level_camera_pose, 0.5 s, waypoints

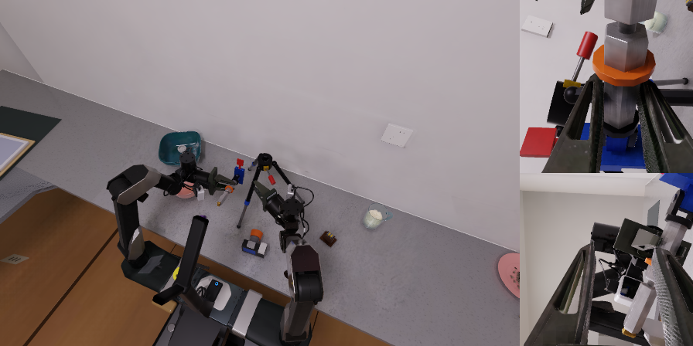R -6 836 543, -62 -2 78, 0 100 2, 34. L -107 890 584, 96 4 -27, -12 95 -30, 20. Camera 1152, 0 81 59, 100 0 0
R498709386438498578500600502034 L473722396596504473488595470020

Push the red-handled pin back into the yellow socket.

R509718385468495594498600504034 L473729401597505475477552418000
